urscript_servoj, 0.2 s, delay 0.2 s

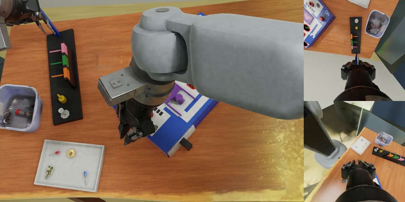R joints 10 62 -76 89 23 -11 -54, 376 28 73, -22 42 -88, 82 57 6, 14. L joints -38 -57 109 -86 20 -8 43, 625 233 131, 40 10 -91, -24 97 0, 16. Camera 152 -199 850, 36 21 -91, 8 -98 -19
servoj([0.1708, 1.0803, -1.3247, 1.5492, 0.4025, -0.1938, -0.9379]) # right
rq_move(220) # right
servoj([-0.6605, -0.9964, 1.9017, -1.4947, 0.3538, -0.1374, 0.7480]) # left
rq_move(214) # left

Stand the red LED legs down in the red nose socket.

servoj([0.1037, 1.1522, -1.2756, 1.4737, 0.4850, -0.2281, -0.8933]) # right
rq_move(217) # right
